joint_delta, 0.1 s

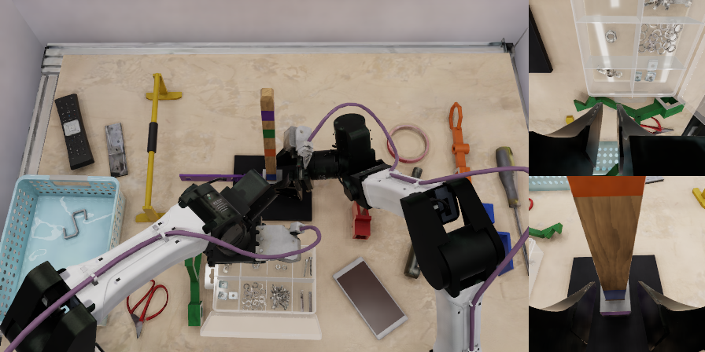R joints 22 123 67 27 -63 -27, 393 4 65, 4 97 -22, 100 -4 0, 52. L joints -45 98 74 -58 7 46, 225 85 92, 0 -18 -98, -100 3 -1, 15. Camera -7 1 983, 40 2 -92, 0 -100 -2

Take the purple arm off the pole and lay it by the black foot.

R499499503490495494458 L500500500500500500499
